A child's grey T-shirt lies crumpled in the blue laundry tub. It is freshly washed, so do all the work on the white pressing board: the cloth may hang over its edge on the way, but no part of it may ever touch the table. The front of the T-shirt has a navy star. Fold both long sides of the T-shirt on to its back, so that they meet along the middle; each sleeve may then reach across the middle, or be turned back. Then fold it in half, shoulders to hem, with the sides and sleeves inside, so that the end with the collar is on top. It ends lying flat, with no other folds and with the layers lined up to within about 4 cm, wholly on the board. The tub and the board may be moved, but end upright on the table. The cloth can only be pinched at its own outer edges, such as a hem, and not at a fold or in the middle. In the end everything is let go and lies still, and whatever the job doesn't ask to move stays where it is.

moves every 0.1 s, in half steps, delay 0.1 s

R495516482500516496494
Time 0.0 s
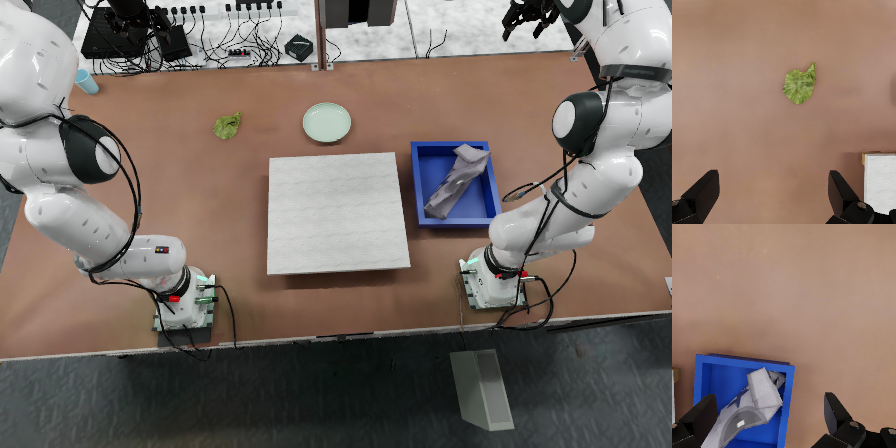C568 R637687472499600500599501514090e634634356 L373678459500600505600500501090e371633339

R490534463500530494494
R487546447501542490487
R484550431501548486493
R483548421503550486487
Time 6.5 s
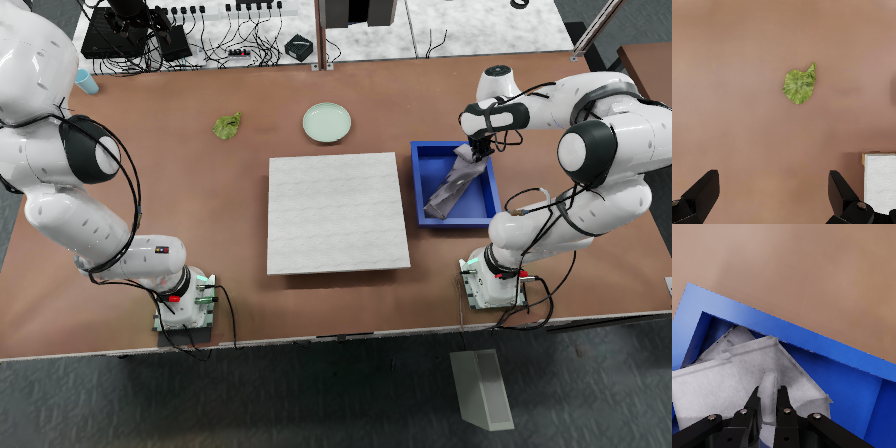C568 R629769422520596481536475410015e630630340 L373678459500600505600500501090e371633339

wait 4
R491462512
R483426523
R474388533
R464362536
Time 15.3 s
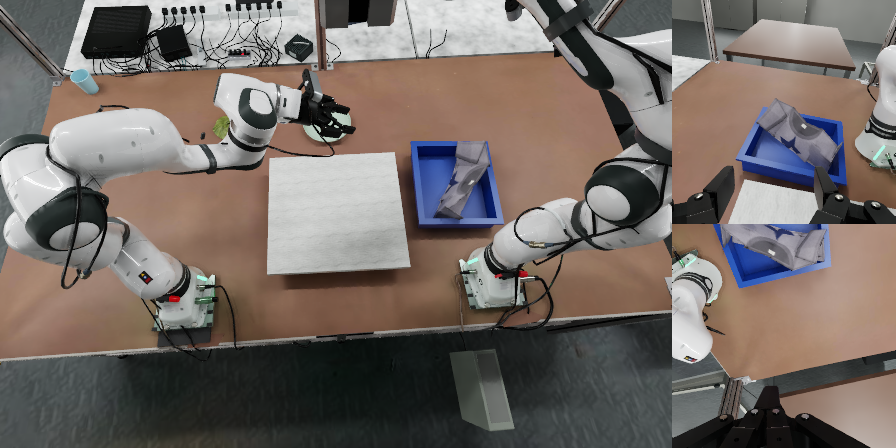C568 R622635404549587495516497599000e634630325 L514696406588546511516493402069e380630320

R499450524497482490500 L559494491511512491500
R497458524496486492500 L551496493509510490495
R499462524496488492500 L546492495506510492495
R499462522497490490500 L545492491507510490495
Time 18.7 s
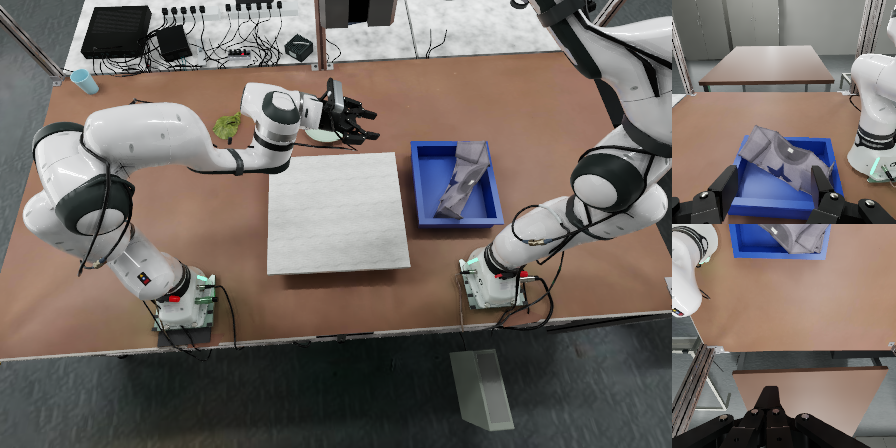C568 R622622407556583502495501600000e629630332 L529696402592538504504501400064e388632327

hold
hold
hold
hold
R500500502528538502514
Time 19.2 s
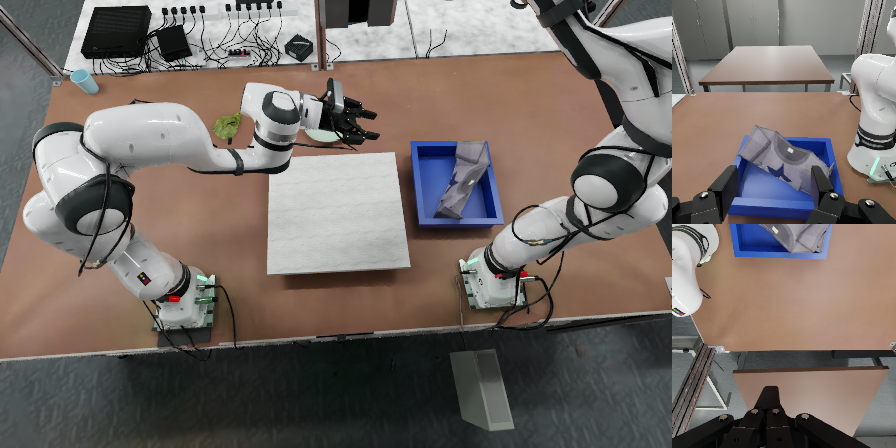C568 R622622407556583502495501600000e629630332 L529696402592538504504501400064e388632327

R500500502554576503513
R500500504574608504525
R500502504582618505513
R498502504560590506513
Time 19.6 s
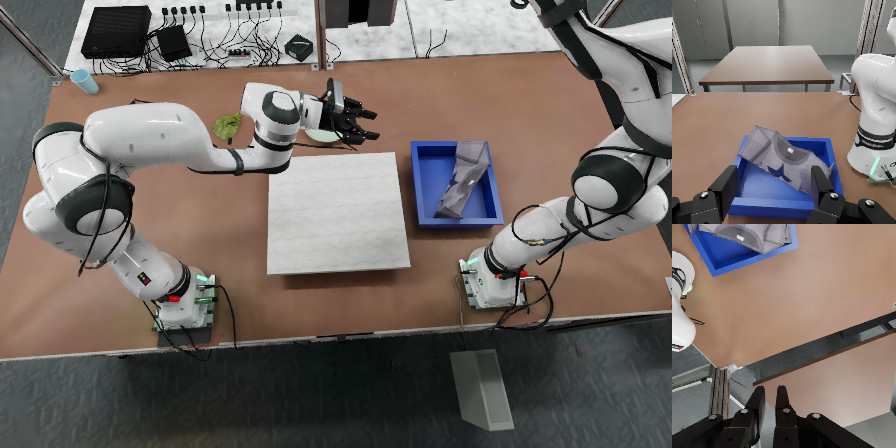C568 R623622407557582503537471588021e629630332 L529696402592538504504501400064e388632327

R496504504562592506517
R494506502570602508513
R494506502582618509525
R494506502584622509514
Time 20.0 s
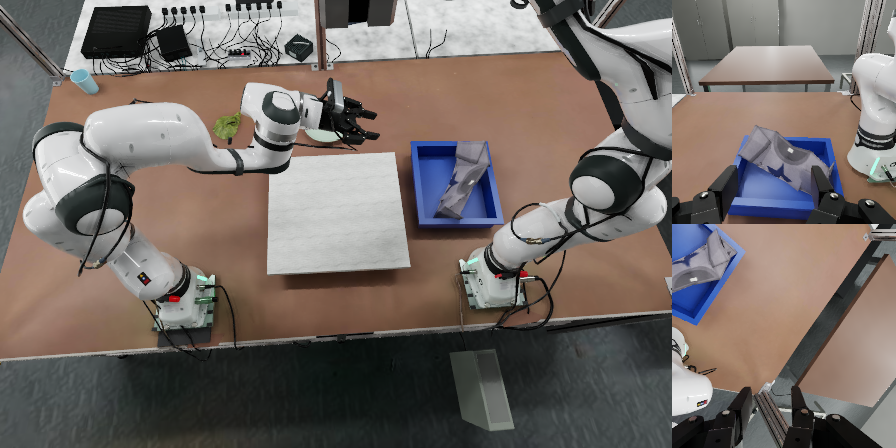C568 R623622407558582503568450553038e628630331 L529696402592538504504501400064e388632327

R494506502564592508513
R496506502564594508514
R496506502572604508513
R508536502552590509513
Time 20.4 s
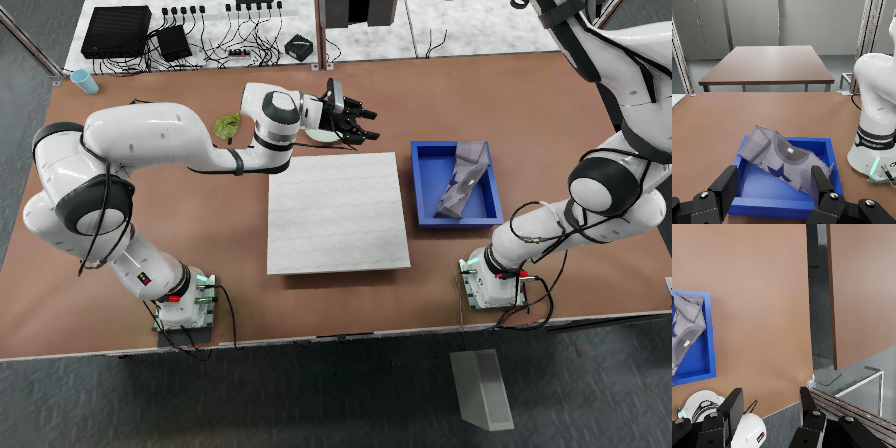C568 R622622406558581503581443482059e628630329 L529696402592538504504501400064e388632327

R520562501527570510505
R530580502510552509500
R538592502500546508500
R540596500497542510500
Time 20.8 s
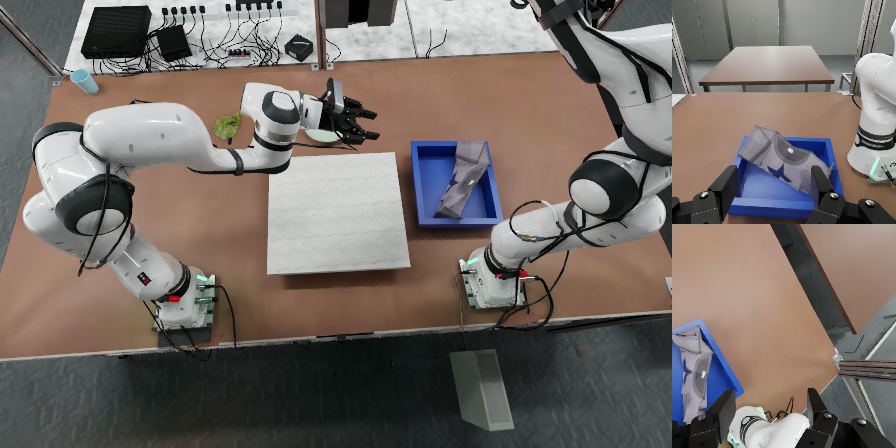C568 R624629407556583496573448455064e629630327 L529696402593538504504501400064e388632327

R538594498495540510500
R536594496495540512500
R534594494497540512500
R530590496497538510500
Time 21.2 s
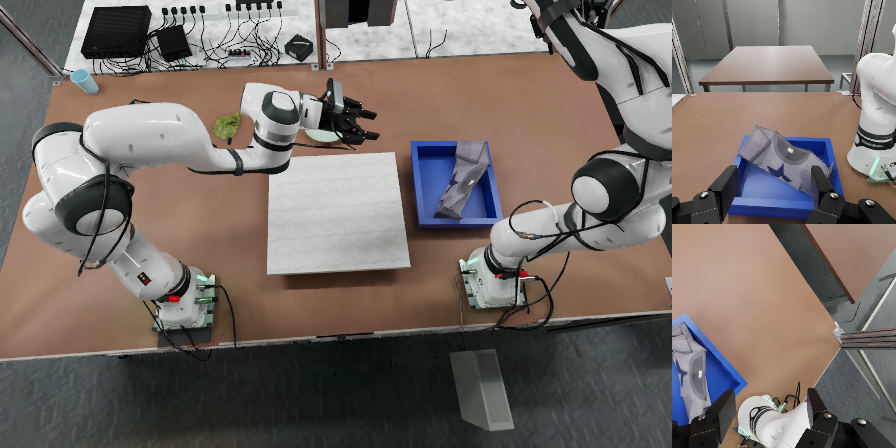C568 R630642408552584483564448444064e630630325 L529696402592538504504501400064e388632326

R530590496497538510500
R528590496497540510500
R526586496497540512500
R526588498497542512500
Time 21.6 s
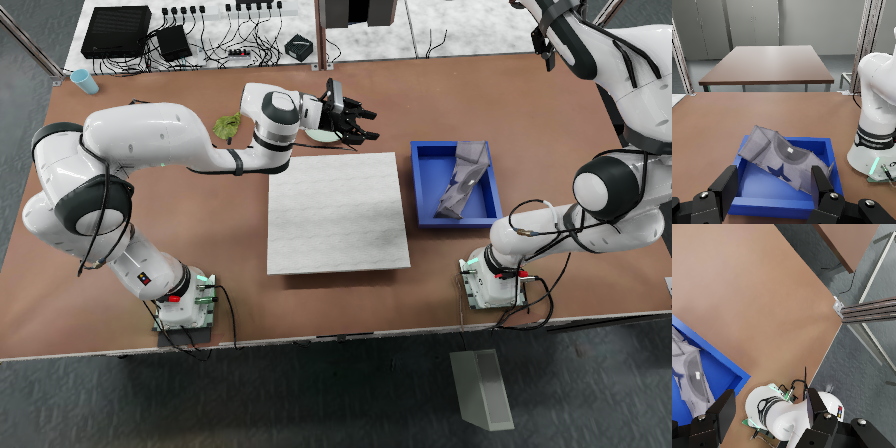C568 R636656408546584471555447435064e632630324 L529696402592538504504501400064e388632326

R526588500497542512500
R520580499499540512500
R518580501499544512500
R516582503501548514500
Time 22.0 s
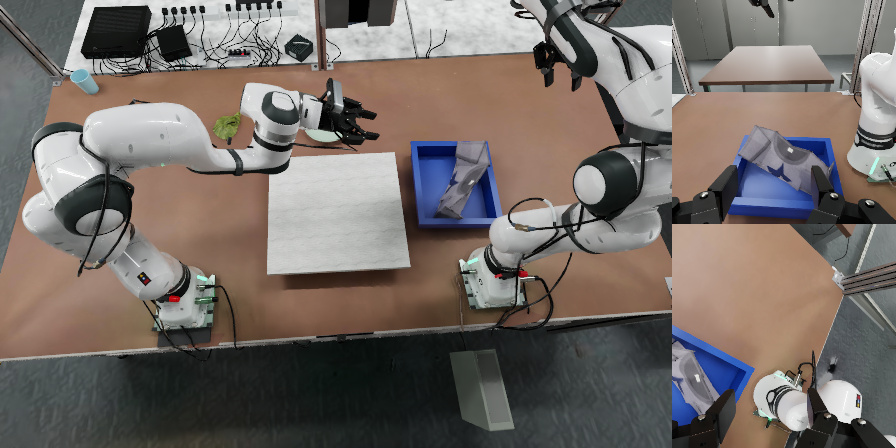C568 R642669407537584461545447428064e632630324 L529696402592538504504501400064e388632326

R510560505501540512500
R510564509501542512500
R509568511501546514500
R503556512501538512500
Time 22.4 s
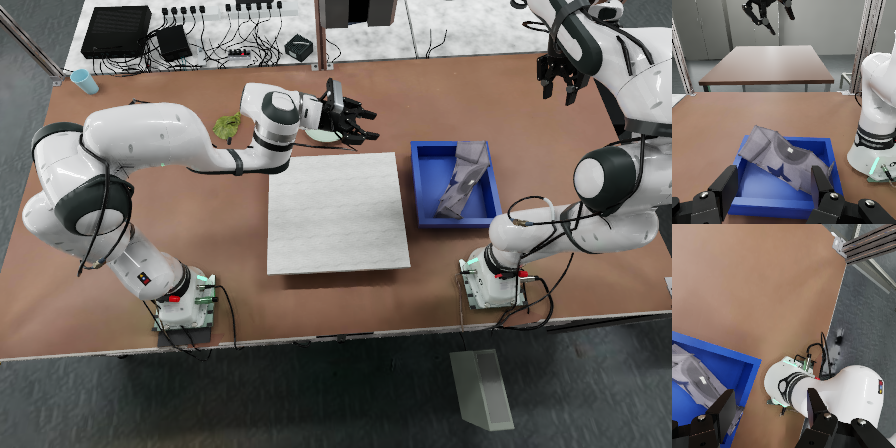C568 R645680407525585454533448421064e633630324 L529696402592538504504501400064e388632326

R509562515501542512500
R509570519499546514500
R505556518499540512500
R509564521497544512500
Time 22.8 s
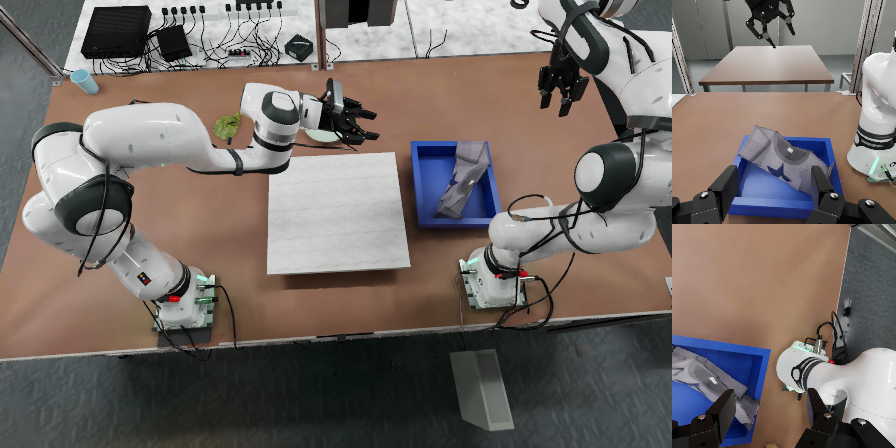C568 R648692406510586451520450416064e634630325 L529696402592538504504501400064e388632326

R509570525497548512500
R503554524497540510500
R505558524499544512500
R504560526499548514500
